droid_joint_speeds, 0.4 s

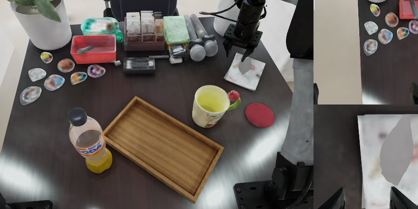R joints 0 131 109 -70 4 34, 436 -328 51, -3 -8 -100, -56 -82 8, 47. L joints 13 77 98 -84 6 10, 272 357 311, 46 0 -89, 2 -100 1, 98. Camera -82 8 562, 55 -9 -83, -9 -99 4

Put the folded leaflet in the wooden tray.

[0.00, 0.03, -0.07, 0.10, 0.00, 0.00, 0.52, 0.00, 0.00, 0.00, 0.00, 0.00, 0.00, 0.00]
